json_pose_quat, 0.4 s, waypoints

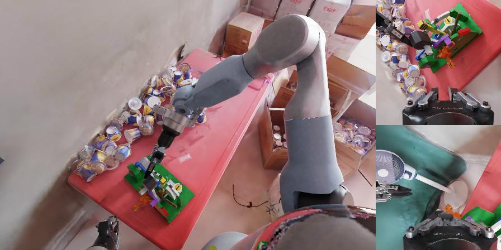R 435 -101 222, 1 82 -57, 50 -50 -71, 0. L 411 53 238, 46 -45 -77, -54 54 -64, 21. Camera 149 61 906, 34 -50 -80, -82 -57 0
{"right": {"position": [0.435, -0.101, 0.222], "rotation": [0.444, -0.857, -0.227, -0.125], "gripper": 0.000}, "left": {"position": [0.411, 0.053, 0.238], "rotation": [0.132, -0.361, 0.867, -0.316], "gripper": 0.021}}

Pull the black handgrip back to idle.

{"right": {"position": [0.394, -0.095, 0.222], "rotation": [0.446, -0.856, -0.232, -0.120]}, "left": {"rotation": [0.131, -0.362, 0.867, -0.315]}}
